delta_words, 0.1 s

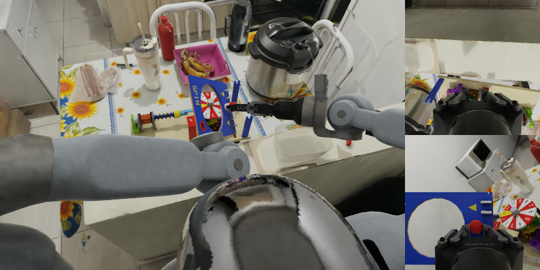R 82 595 463, -88 33 33, 47 71 53, 26. L 30 658 334, 4 87 50, -96 17 -22, 21. Camera 1019, 0 85 53, 100 0 0

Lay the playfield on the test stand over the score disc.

R down 17 near 9 tipnear 12 ccw 1 tipleft 7 close 26 L tipaway 0 close 1
